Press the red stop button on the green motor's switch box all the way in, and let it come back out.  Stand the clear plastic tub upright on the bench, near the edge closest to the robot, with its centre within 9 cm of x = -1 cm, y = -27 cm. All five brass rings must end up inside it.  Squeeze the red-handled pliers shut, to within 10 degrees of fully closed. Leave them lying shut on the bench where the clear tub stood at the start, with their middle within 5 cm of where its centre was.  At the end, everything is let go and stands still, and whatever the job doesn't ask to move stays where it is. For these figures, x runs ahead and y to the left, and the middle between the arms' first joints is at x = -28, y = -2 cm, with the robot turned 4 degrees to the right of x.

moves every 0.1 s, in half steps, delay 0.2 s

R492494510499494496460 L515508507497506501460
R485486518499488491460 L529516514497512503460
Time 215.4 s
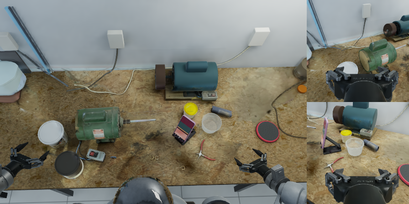C564 R604802330468560573591499541102e584769199 L376763329529558576593502463102e379733188

R467474535498476480460 L560534522492524510460e452440530
R455468546496466473464 L584548528487534515460e432422551
R437466549495458471475e603444547 L596556523482542517460
R430472546496458469487e604436555 L590556519482544517460
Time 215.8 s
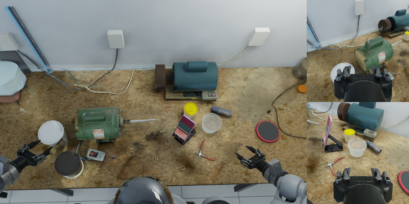C564 R601799334466565568586491551056e591766202 L384767333535562570588505452056e373727193

R420486537494456468500 L587560510481542519466
R414492531491456470500 L578564505480540521479
R408496522490456472500 L570570498480538523494
R405502513492456472500 L560574497479538525500
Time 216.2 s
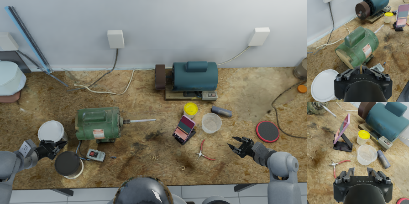C564 R587795343463575555564477574037e611755214 L401779337543576549568508428003e359718211

R405514502492456472500 L547578492479536525500
R403520493490456472500 L535578495480534527500
R407526482489456471500 L521578494481532532500
R412530473489456471500 L515574492481532532500
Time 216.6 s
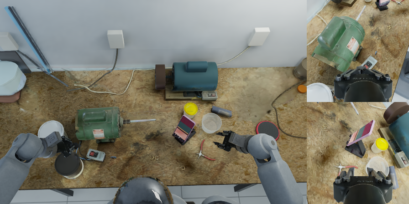C564 R569796345464585539534473590037e625737233 L412794337538589527545508411000e350713235

R423538460487456470500 L507568492481530532500
R437550448486454466500e447278697 L499564496484532530500
R461538458489470477500e457408616 L499536497491514522500
R458532456489472482500 L501522498493508521500e539352616
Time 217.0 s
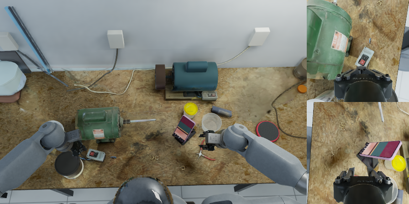C564 R551801341472593524501475597037e630697264 L414809336520598508521504402000e348712259

R449538450489464477500 L497526497492510529500e567306653
R442546432487454475500 L474524496492512537500e576302652
R452548429487456475500 L435516498495508540500e579320619
R465542434487458475500e385464624 L423504502500500532500e562366567
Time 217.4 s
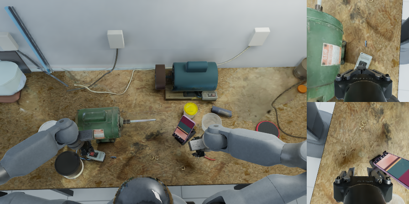C564 R542809332483598511475485596037e617681290 L423815335516599502510500400000e352705275

R473538441487460475500e376468613 L454498504501498515500
R486554460493476483500 L492502497
R490574473496490494500
R497564484e462534546 Le524464516
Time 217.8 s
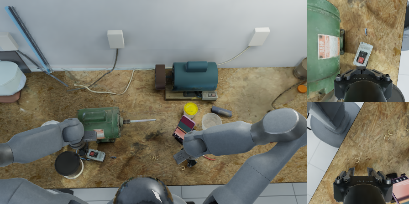C564 R536818321499600501449498586037e597676312 L414816335500600500508500400000e362684289

R502546494e459514535 Le531454521
R504522499 L493498502
R503508497
hold
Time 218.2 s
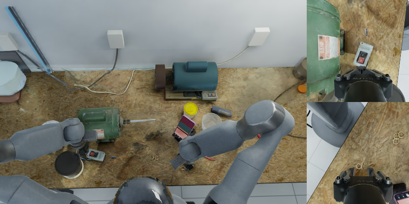C564 R535828319500600500446500584037e590681321 L414816335500600500508500400000e365680291

hold
hold
hold
hold
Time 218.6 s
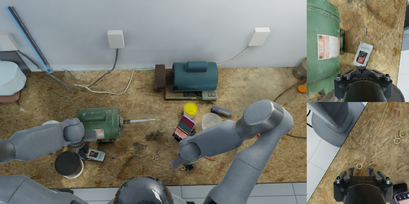C564 R535829318500600500446500584037e589681322 L414816335500600500508500400000e365679291

hold
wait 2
L502502501
L504506501
L504506499e525474519
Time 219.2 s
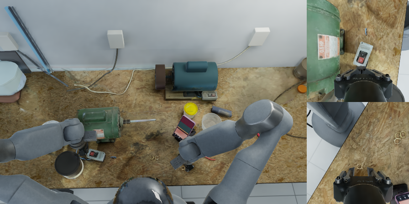C564 R535829318500600500446500584037e589682322 L414816335500600500508500400000e366678292

L504504501e534464524
L499504504
L500504500
L502506501e529476520
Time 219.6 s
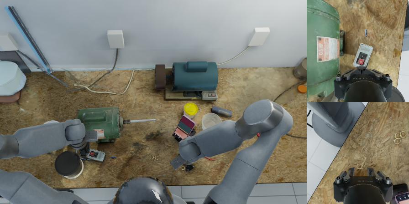C564 R535829318500600500446500584037e589682322 L415817335500600500508500400000e370674295

L505506504e539468528
L499504504
L499504502
L502508501e531482521
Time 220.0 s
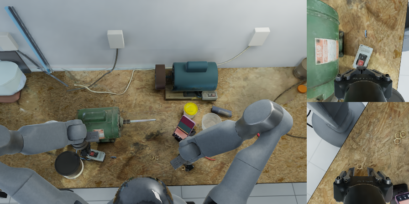C564 R535829318500600500446500584037e589682322 L416818335500600500508500400000e375670299

L502506501e541474524
L497504501
L501506503
L503506503e526488517
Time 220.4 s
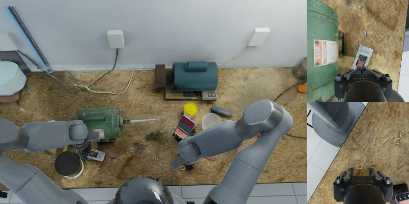C564 R535829318500600500446500584037e589682322 L417819335500600500508500400000e380667302

L503506503e534484520
L499506504
L497508501
L499510502
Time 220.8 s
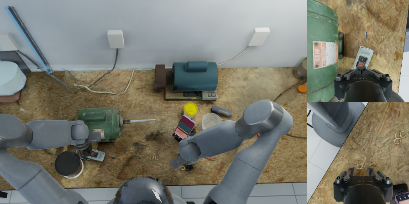C564 R535829318500600500446500584037e589682322 L418820335500600500508500400000e384666305

L499508502e523492514
L501508503e528490516
L496508501
L497506501
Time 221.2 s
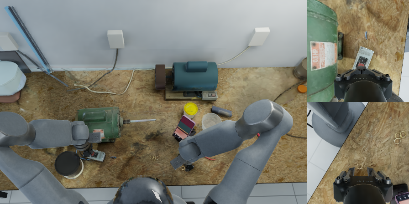C564 R535829318500600500446500584037e589682322 L418821335500600500508500400000e386665307

L497506501
L497510501
L499508502e517498512
L500508500e519496513
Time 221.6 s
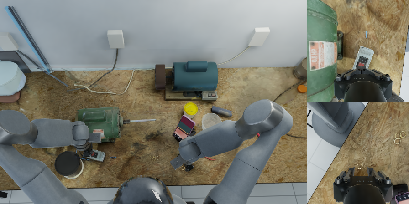C564 R535829318500600500446500584037e589682322 L418823335500600500508500400000e388665308

L497508501
L496508499
L500500500
hold
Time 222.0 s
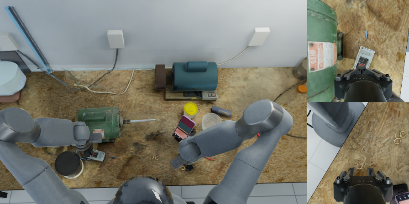C564 R535829318500600500446500584037e589682322 L418823336500600500508500400000e390664309

L500498500
hold
L498480499
L498460499
L500472500
L501492498
L499500496
hold
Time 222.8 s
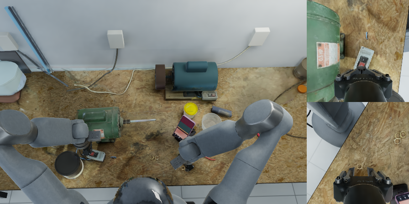C564 R535829318500600500446500584037e589682322 L418818336500600501508501400000e391661307

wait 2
R500504500
R501508498
R503510497e475492511
R504510495e466486514
R506508500
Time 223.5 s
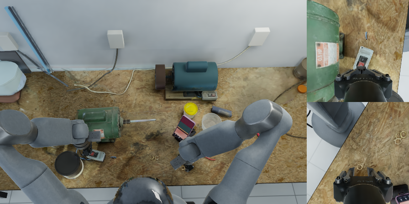C564 R535830318500600499447500585037e588682323 L418818336500600500508500400000e391661307

R504506499
R501508498e473492510
R501510498e464490513
R503510503
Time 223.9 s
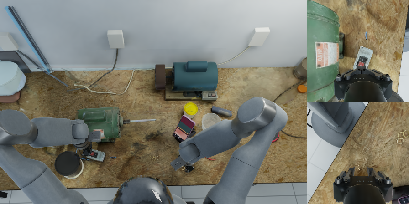C564 R535832317500600499447500585037e584681324 L418818336500600500508500400000e391661307

R503508505
R502510501
R500500500
hold
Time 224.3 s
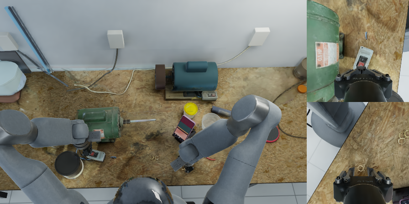C564 R535833317500600500446500584037e580680326 L418818336500600500508500400000e391661307

R500498500
R500496500
hold
R500498500500500500473
R500498500500500500473
R500498500500500500480
R500498500500500500492
R500500500500500500492
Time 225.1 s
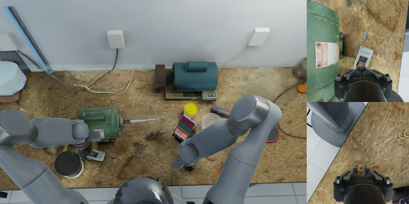C564 R535833317500600500447500584018e580680326 L418818336500600500508500400000e391661307

R500500500500500500492
R500484500
R500468500
R497446501
R497430501e492424460
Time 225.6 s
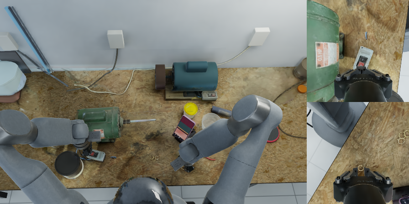C564 R536831317500600499446501584018e580677325 L418818336500600500508500400000e391661307

R497454503e488446473
R503484505
hold
hold
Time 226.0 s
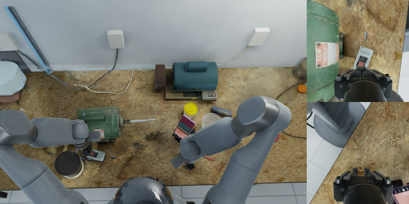C564 R535821317500600500447500585018e580667319 L418818336500600500508500400000e391661306

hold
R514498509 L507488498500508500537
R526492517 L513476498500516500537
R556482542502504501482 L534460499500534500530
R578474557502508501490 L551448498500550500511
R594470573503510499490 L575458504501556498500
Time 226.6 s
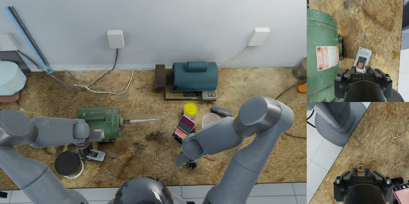C564 R539820319500600499446501584018e581665317 L420815335499600500499500400030e393658306

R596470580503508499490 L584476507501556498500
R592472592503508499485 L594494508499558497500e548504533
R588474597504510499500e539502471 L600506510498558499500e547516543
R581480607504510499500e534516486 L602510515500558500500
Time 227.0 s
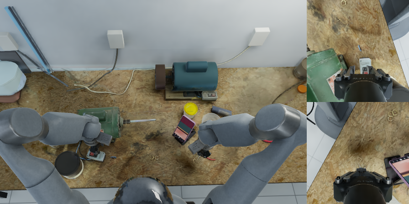C564 R556814331500600498449501586000e588660307 L434808336500600500460500408037e403652306

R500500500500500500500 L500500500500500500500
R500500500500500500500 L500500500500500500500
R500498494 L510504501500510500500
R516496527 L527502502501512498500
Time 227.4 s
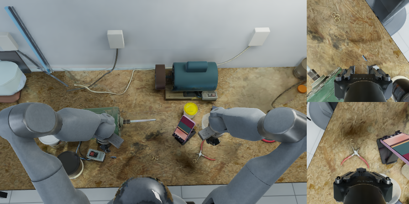C564 R564812342500600499452501588000e593660304 L445808337499600500441499419037e409654311

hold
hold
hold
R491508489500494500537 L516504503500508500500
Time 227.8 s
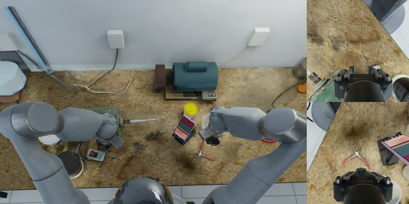C564 R565811343500600499452501588000e592660304 L447808337499600500437500422037e411654312

R478516476500486500537 L530506506500516500500
R451534444500472500529 L566510511501536498500e522526530
R431546422503462499510 L587514516500550500500e526538542
R433560417498464499500 L606518516499556497500
R445568429497468501500e479554558 L609518519499558497500
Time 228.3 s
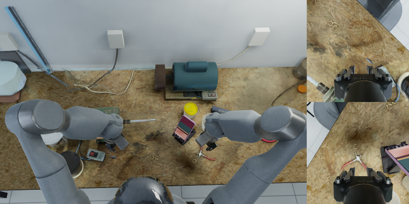C564 R560816337500600501441499581035e591662308 L455810339499600500424499435037e415657316

R471558461498482499500e494552544 L597528519500558500500e539558549
R486542479 L589536519503556499500e522574549
R494520498 L568558510499532497500
R497506501 L548572507499514497500
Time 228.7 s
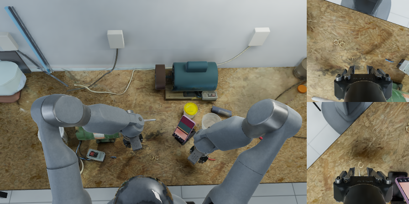C564 R551827326501600500428500569035e587669316 L475815342499600500404499473037e424666325

L523560506e491580535
L504542506e464574526
L505518504
L506504500
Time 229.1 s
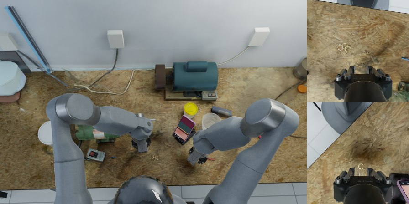C564 R551829326501600500428501569035e586671318 L482828343500600500401500484037e427680333

L505498504
hold
hold
hold
